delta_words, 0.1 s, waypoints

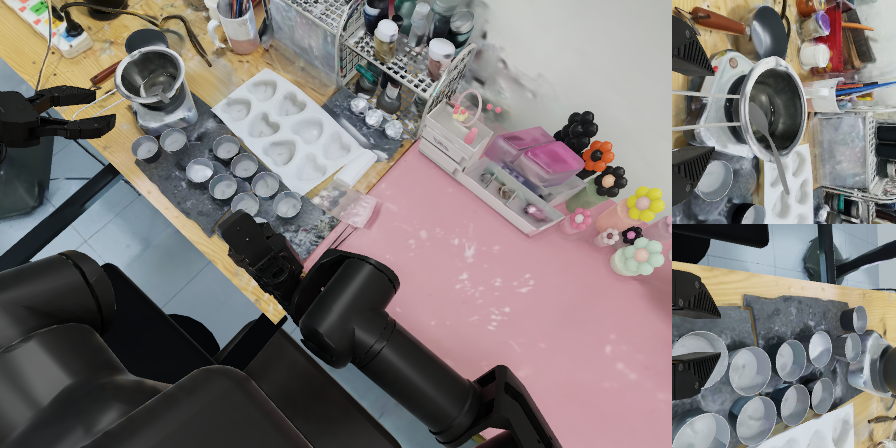R -169 745 240, -48 71 52, 73 0 68, 33. L -449 673 479, 61 57 56, 68 0 -74, 67. Camera 778, 0 94 34, 100 0 0

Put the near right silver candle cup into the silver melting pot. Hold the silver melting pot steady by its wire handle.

R right 0 tipaway 0 close 33 L right 0 tipaway 0 close 41
